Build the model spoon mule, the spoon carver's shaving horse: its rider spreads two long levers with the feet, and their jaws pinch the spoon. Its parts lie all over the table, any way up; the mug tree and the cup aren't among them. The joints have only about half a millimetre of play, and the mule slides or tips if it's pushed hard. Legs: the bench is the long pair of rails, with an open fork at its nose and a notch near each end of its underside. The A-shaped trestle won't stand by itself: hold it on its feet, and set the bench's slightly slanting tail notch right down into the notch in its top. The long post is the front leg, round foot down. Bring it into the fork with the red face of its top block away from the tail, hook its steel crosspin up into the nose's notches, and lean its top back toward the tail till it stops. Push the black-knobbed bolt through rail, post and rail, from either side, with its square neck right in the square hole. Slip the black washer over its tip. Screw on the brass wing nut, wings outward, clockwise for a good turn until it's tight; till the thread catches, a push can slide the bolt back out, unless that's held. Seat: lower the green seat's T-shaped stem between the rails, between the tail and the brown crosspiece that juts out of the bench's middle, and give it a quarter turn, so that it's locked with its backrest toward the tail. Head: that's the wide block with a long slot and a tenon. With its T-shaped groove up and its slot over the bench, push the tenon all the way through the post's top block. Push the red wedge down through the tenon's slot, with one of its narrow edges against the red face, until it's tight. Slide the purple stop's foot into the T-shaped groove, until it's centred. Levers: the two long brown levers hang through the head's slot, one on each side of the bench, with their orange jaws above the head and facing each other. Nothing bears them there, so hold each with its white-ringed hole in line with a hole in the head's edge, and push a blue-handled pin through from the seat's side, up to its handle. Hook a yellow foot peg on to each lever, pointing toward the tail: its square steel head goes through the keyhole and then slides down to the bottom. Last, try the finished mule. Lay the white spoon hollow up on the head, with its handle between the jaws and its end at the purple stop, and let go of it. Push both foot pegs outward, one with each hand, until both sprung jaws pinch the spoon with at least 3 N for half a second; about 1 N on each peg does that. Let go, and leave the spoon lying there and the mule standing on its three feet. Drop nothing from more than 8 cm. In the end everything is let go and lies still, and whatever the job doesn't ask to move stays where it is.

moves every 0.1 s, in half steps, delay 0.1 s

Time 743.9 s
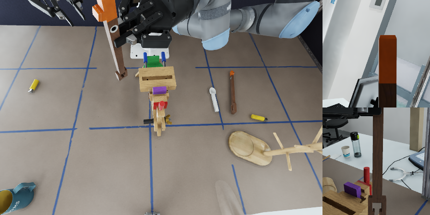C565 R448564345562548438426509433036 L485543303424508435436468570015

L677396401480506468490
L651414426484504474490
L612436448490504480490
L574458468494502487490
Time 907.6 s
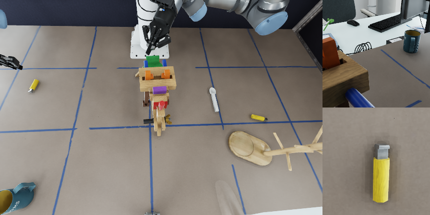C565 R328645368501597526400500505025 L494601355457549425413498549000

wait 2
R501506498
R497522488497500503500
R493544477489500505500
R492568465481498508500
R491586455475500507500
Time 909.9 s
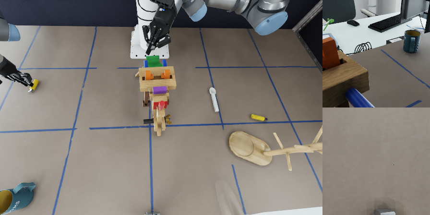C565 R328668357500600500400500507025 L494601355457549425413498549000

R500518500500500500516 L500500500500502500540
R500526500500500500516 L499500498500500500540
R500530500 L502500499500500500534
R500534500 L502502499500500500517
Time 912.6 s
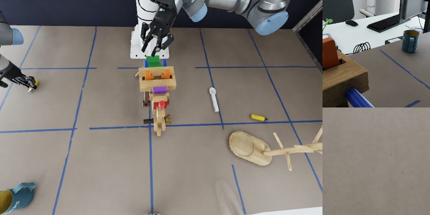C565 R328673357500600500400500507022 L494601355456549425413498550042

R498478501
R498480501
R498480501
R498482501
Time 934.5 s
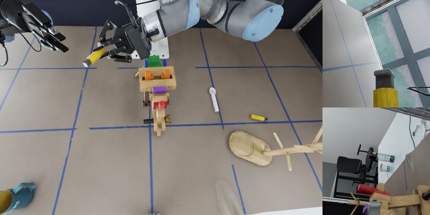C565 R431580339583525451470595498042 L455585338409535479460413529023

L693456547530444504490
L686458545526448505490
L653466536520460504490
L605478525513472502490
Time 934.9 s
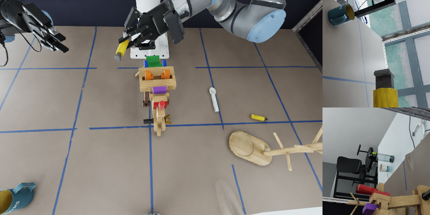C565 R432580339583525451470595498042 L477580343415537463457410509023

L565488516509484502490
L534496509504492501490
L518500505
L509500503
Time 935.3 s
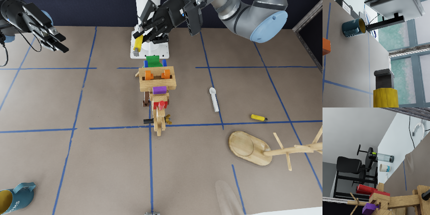C565 R432580339583525451470595498042 L486577346418538458458409501023

L505502503
hold
hold
hold
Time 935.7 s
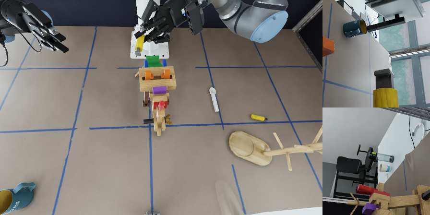C565 R431580339583525451470595498041 L487577346418538457458409500023

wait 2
L520508503502496499490
L577526513504490501490
L648544529509480502490
L711550544511472501490
L739544552511470501490
L713530549509474502490
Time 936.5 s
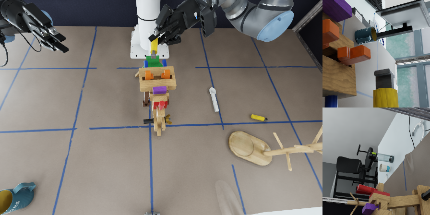C565 R431580339583525451470595498041 L502582349421539453458409495023

L653516536507480502490
L595506524504488501490
L550500512502494501490
L523498506
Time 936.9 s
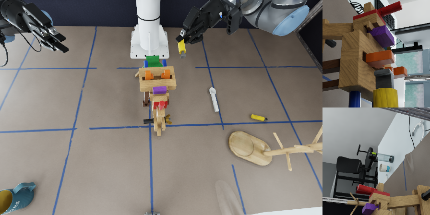C565 R431580339583525451470595498041 L523585354425540447459409488023

L511498503
L504498501
hold
hold
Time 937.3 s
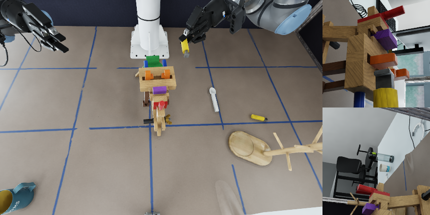C565 R431580339583525451470595498041 L525585354426540447460409487023

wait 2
L497508497
L493534492
L489574484
L488624481
L492672479
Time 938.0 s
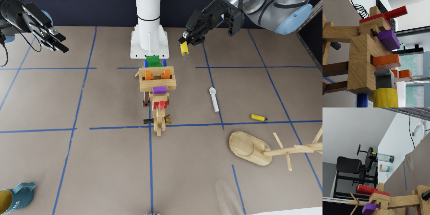C565 R431580339583525451470595498041 L524588353425540447460409488023

L505714482
L524748489
L526700496
L545710505
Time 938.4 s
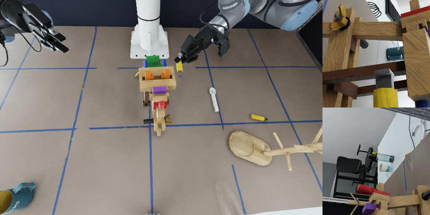C565 R431580339583525451470595498041 L524611350425540447460409488023

L565714514
L584720523
L596714530
L597686532
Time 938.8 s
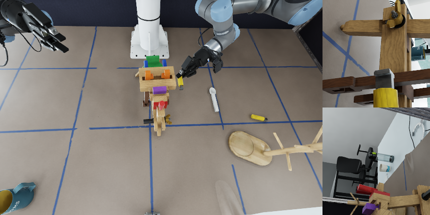C565 R431580339583525451470595498041 L531636351425540447460409488023

L581642528
L558594520
L536556514
L519530509
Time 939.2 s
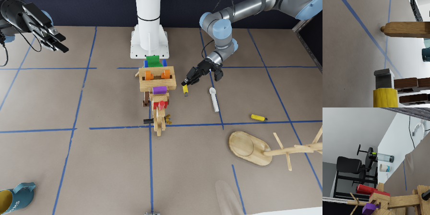C565 R431580339583525451470595498041 L540655354425540447460409488023

L510516505
L505510503
L503506503
L501504502
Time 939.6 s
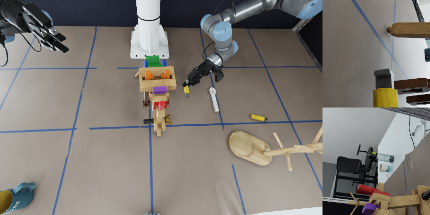C565 R431580339583525451470595498041 L542657355425540447460409488023

hold
hold
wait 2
L459500496
L370496491
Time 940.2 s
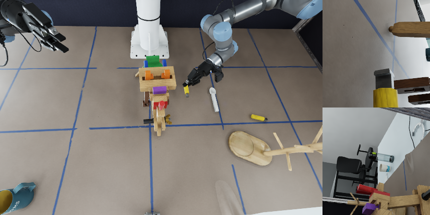C565 R431580339583525451470595498041 L542658355426540447460409488023

L281486488
L300484488
L305478491
L367480496
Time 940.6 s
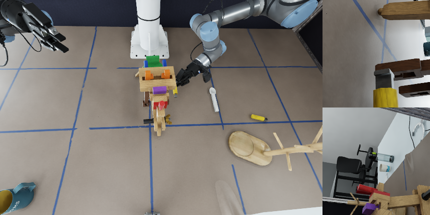C565 R431580339583525451470595498041 L523657354426540447460409487023

L414484498
L452490500
L475494499
L487496500
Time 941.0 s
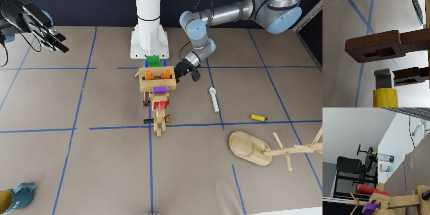C565 R431580339583525451470595498041 L511655353426540447460409487023

L494498500
hold
hold
hold
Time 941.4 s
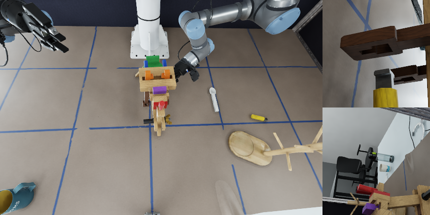C565 R431580339583525451470595498041 L510655353426540447460409488023

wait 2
R502502499499500502500
R510508497500498506500
R523516493498498513500
R538526489497496520500
R552536485498496528500
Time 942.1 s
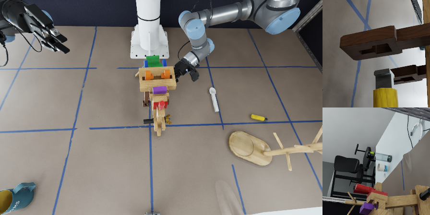C565 R433581338583527451468595498041 L510655353425540447460409488023

R564546483498494536500
R572554483500494542500
R579560485500490548500
R580562489501488552500
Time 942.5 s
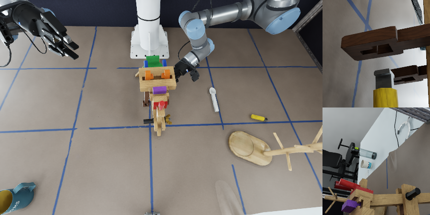C565 R440586336579538452455589496041 L510655353426540447460409488023

R579562493501486554500
R575562501502484556500
R571558506504484557500
R563554515506482557500
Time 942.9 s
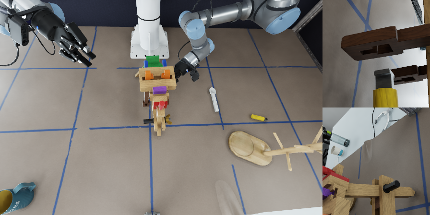C565 R449594335571555456436577493041 L510655353426540447460409488023

R554548519508480554500
R545542526509480552500
R536534531510480549500
R529528533511480545500
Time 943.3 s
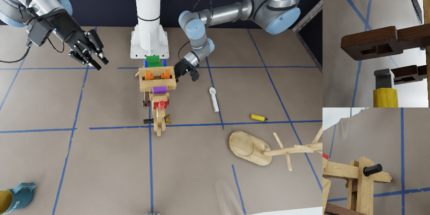C565 R456600336559572463421560490041 L510655353425540447460409488023

R522522533509482539500
R515516531510484533500
R510512526507488525500
R506508521506490519500
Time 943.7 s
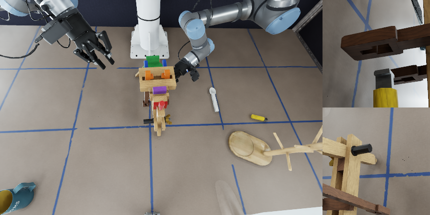C565 R459603340549582470413547486041 L510655353425540447460409488023

R505504515503494512500
R503502510502496508500
R502502506
R503500503
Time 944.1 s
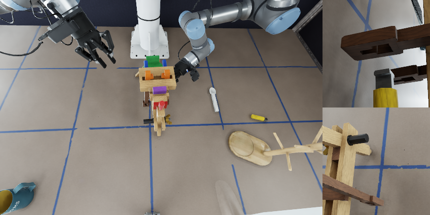C565 R459603342544586473410541484041 L510655353425540447460409488023

R503500503
hold
hold
hold
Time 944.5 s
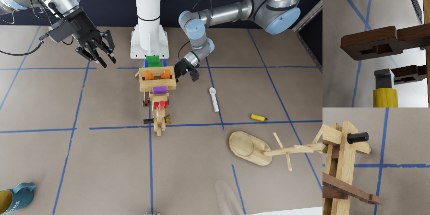C565 R460603342544586474410541484041 L510655353425540447460409488023

R509504502
R531512507502496506500
R565524516506492515500
R601534530509488524500
R633536548512482532500
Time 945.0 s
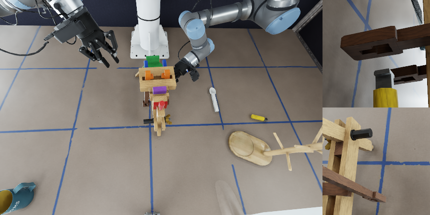C565 R463605343542587475410539483041 L510655353425540447460409488023

R653528567513478538500
R659516584514476540500
R651502593514474540500
R629490591513476536500
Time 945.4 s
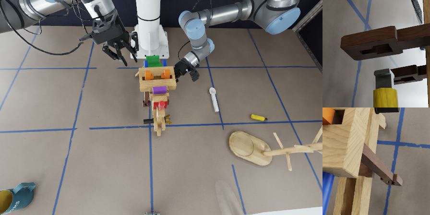C565 R481608350531594483407527476041 L510655353425540447460409488023

R598486575510482528500
R563488550506488519500
R534492530503494512500
R517496514502496506500
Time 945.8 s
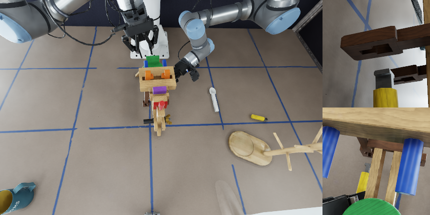C565 R494607360520597490406516470041 L510655353425540447460409488023

R508500506
hold
hold
hold
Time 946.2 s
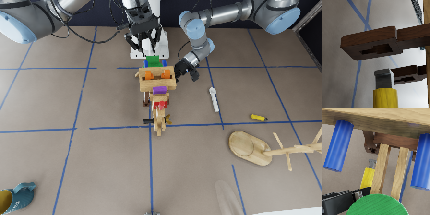C565 R495607361518598491406515468041 L510655353425540447460409488023

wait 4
L502500493499500498490
L505502488499500496490
L506502486
L508504483496500495490
L508504483
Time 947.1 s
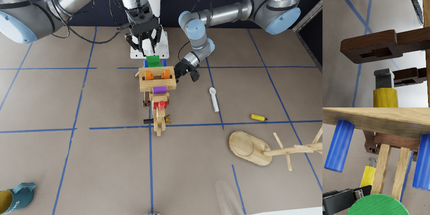C565 R495607361518598491406515468041 L510655352426541447459410488023

L508504485
L506502486497500497490
L506502486
L505502488499500496490
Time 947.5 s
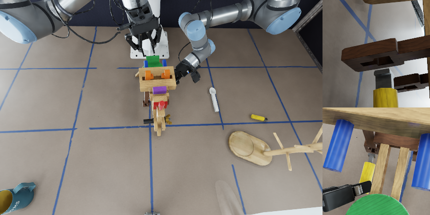C565 R495607361518598491406515468041 L511655351427541446458410489023

L503502489
L503502491
L502502491
L502502491
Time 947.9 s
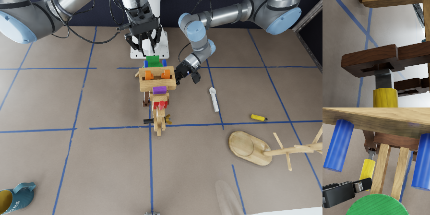C565 R495607361518598491406515468041 L512655349427542446457411489023

L502502491
L500502494
L500500494
L500500494
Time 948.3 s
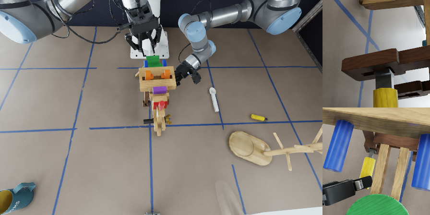C565 R495607361518598491406515468041 L512656348427542446456411489023

L500500492
L500500492
L500500492
L500502492
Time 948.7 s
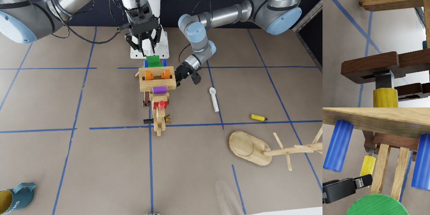C565 R495607361518598491406515468041 L512656347427542446456411489023

L500502492
L500502492
L500500494
hold
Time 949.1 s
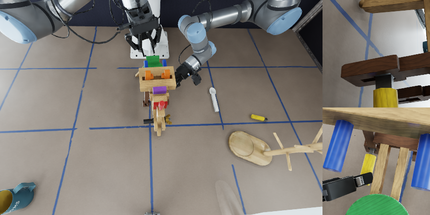C565 R495607361518598491406515468041 L512656346427542446456411489023

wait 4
L499500496
L500502494
L500502492
L499502490
L499500490
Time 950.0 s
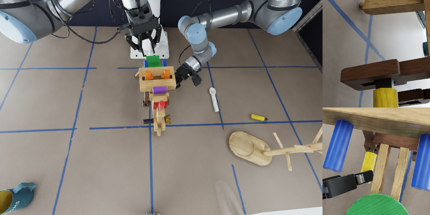C565 R495607361518598491406515468041 L512656345427542446456411489023

L500500492
L500500492
L500502492
L500502492
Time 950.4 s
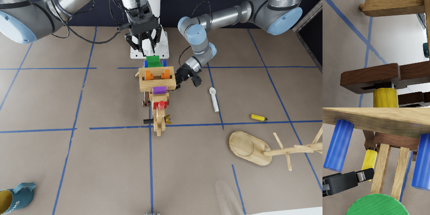C565 R495607361518598491406515468041 L512656344427542446456411489023

L500502492
L502502493
L502502493
L501504496
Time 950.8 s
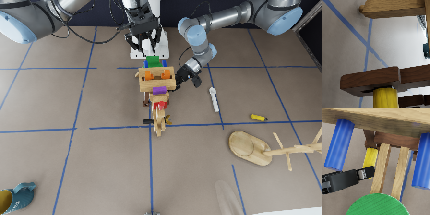C565 R495607361518598491406515468041 L512656343427542446456411489023

L501504498
L500506500
L500506500
L500506500
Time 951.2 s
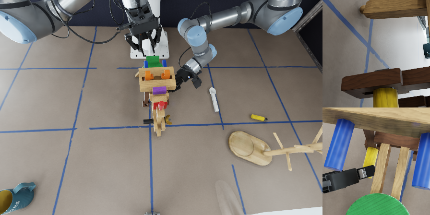C565 R495607361518598491406515468041 L512657343427542446456411489023

L501504502
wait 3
L501504502
L501506502
L501508502498498501490
L501510502
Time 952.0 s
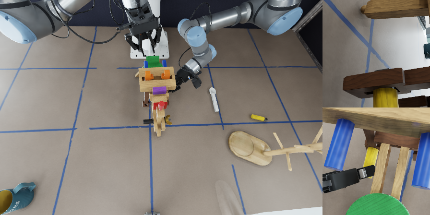C565 R495607361518598491406515468041 L512657343427542446456411489023

L501510502
L501510502
L500510500
L500510500
